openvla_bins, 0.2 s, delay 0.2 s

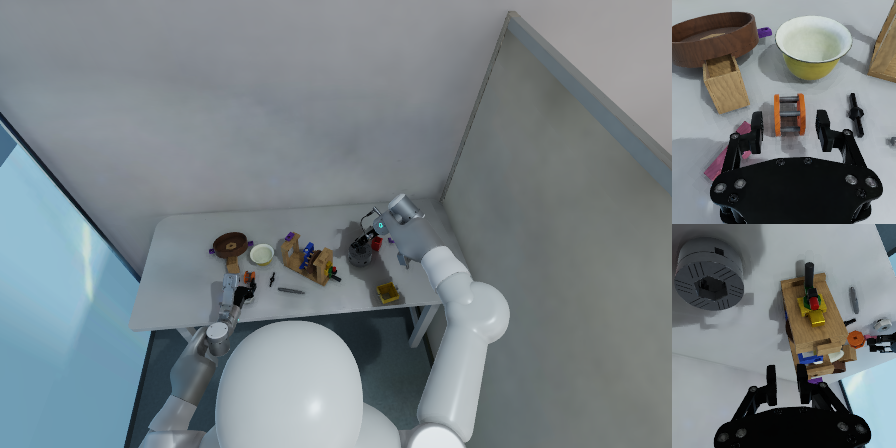R 69 62 1157, -48 39 79, -55 56 -62, 19. L -319 203 1227, 7 -52 85, 100 7 -4, 45. Camera 1142, 1 -63 -78

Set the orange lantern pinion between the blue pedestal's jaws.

128 128 128 128 128 128 67 129 124 136 128 128 128 165
